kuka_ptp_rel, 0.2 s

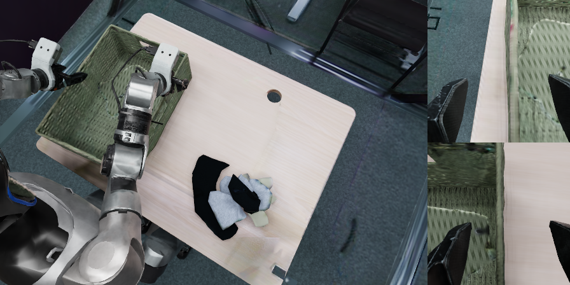R joints -81 27 -34 43 -11 63 -24, 422 45 126, 65 8 -76, 11 -99 -1, 64. L joints -4 71 15 -14 -89 57 27, 303 303 125, 70 8 -70, 11 -99 -1, 63. Camera 123 -249 762, 28 16 -94, 49 -87 0

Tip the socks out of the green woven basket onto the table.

R: PTP_REL {A1 0.48, A2 -0.53, A3 1.36, A4 -3.72, A5 -0.43, A6 3.04, A7 1.74}
R: GRIP(63.8)
L: PTP_REL {A1 4.63, A2 -1.22, A3 5.21, A4 -3.82, A5 0.27, A6 -1.29, A7 0.26}
L: GRIP(64.4)
